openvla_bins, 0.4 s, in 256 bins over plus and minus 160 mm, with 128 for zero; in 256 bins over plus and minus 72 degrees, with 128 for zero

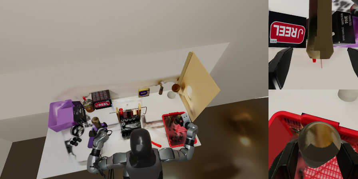R 368 239 1159, -35 -28 89, 90 -36 24, 45. L -282 290 1109, -44 -20 87, -83 47 -31, 81. Camera 1238, -2 -56 -83

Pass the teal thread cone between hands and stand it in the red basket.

128 128 128 128 128 128 0 129 129 129 127 128 128 255
